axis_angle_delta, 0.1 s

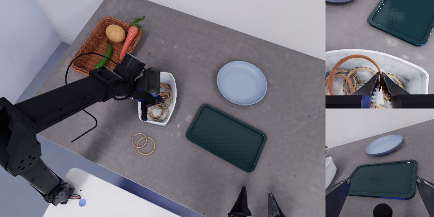R 232 -249 138, 95 27 -18, 20 -93 -32, 88. L 398 117 104, 28 -60 -75, -92 -39 -2, 3. Camera 133 -7 784, 33 15 -93, 39 -92 0

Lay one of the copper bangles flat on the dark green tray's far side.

left position: 0.2 -2.7 0.6; rotation: -0.40 0.06 0.92 1.1; gripper: 0.0
